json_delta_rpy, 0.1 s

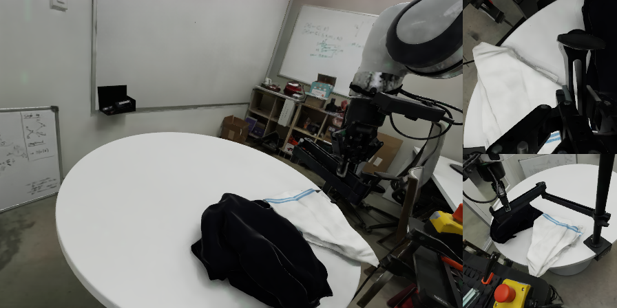R 383 -100 236, -16 11 -98, 68 73 -3, 18. Camera 379 456 408, 44 -80 -40, -78 -56 27

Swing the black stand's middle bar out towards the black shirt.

{"arm": {"position": {"x": 16.3, "y": 13.8, "z": -0.2}, "rotation": {"roll": -1.7, "pitch": -0.9, "yaw": -7.1}, "grip": 0.00}}
